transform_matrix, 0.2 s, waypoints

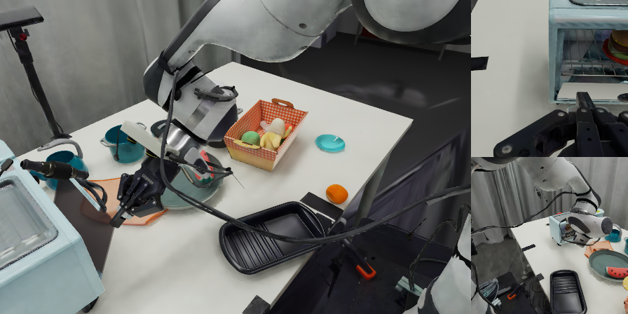R 602 155 151, 21 83 -51, 97 -24 1, 1. Camera 182 399 642, 41 -68 -61, -86 -51 0
matrix: 0.115 0.971 0.208 0.602 0.501 -0.237 0.833 0.155 0.858 0.009 -0.513 0.151; gripper: 0.001

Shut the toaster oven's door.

matrix: 0.103 0.973 0.206 0.613 0.432 -0.230 0.872 0.199 0.896 -0.001 -0.444 0.167; gripper: 0.000
